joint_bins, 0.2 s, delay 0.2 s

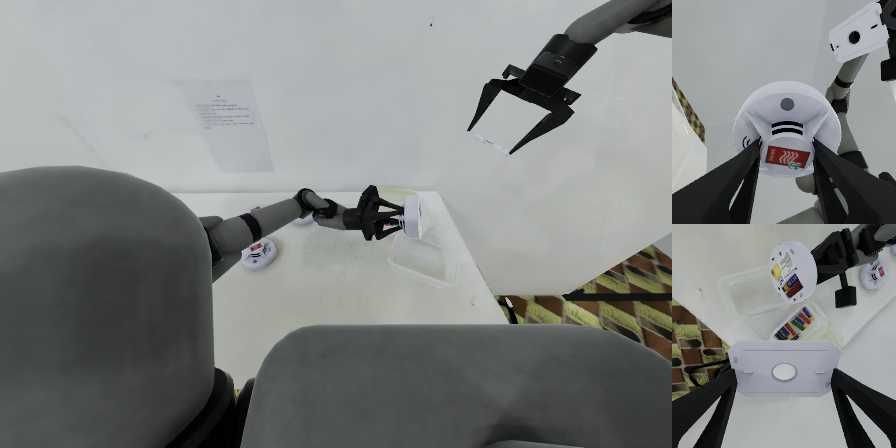R joints -98 69 -76 -86 29 -41 -89, 434 -222 334, -2 33 -94, 65 72 24, 77. L joints -38 29 -51 -84 98 62 -60, 399 -86 166, -31 -89 33, 1 35 94, 44. Torso joints 689. Base. Camera 64 58 494, 70 1 -72, 0 -100 -1

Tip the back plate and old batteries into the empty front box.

128 128 128 128 128 128 128 194 126 111 128 145 102 135 117 0 128 128 128 128
